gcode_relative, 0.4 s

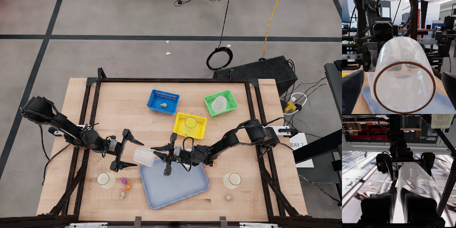R -85 86 177, 17 97 19, -99 17 0, 4. L -102 149 176, -24 -97 7, -97 24 0, 79. Camera -302 16 1030, 41 0 -91, 0 -100 1

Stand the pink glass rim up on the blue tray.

T1 G91 G1 X-8.4 Y-19.8 Z-2.2 A-2.8 B0.1 C1.2 S0.0
T2 G91 G1 X0.7 Y20.8 Z-1.3 A2.4 B-1.2 C-0.7 S79.8
